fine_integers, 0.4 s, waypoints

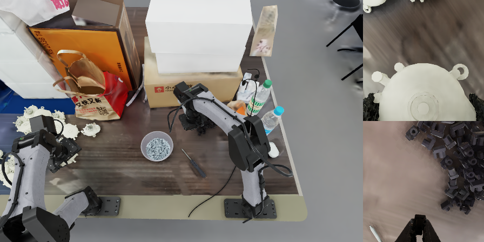R 324 -80 68, -2 -1 -100, 39 -92 0, 8. L 167 413 108, 9 21 -97, 78 -62 -6, 74. Camera -44 -37 858, 45 0 -89, 1 -100 0
32440,-7974,6775,30752,6190,-330,833,16663,41298,10783,-26884,-12956,-2611,7422

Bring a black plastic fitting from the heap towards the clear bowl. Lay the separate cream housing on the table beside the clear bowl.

26788,-8246,10100,29583,10456,-259,0,18289,27930,12172,-28799,-8079,-6103,3410
